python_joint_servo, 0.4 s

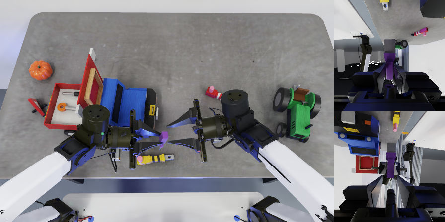R joints 29 70 47 -9 -60 147, 207 -23 239, -5 96 -28, -100 -7 -5, 38. L joints -34 70 38 4 50 -156, 204 8 203, 4 -95 -30, 100 4 1, 20. Camera 9 -5 835, 41 -1 -91, -1 -100 1
right.servo_j([0.500, 1.217, 0.823, -0.159, -1.051, 2.561])
right.gripper.move(0.038)
left.servo_j([-0.596, 1.213, 0.669, 0.072, 0.866, -2.720])
left.gripper.move(0.020)

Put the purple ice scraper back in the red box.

right.servo_j([0.352, 1.240, 1.002, -0.634, -1.099, 2.241])
right.gripper.move(0.045)
left.servo_j([-0.569, 1.109, 0.679, -0.175, 0.866, -2.568])
left.gripper.move(0.000)
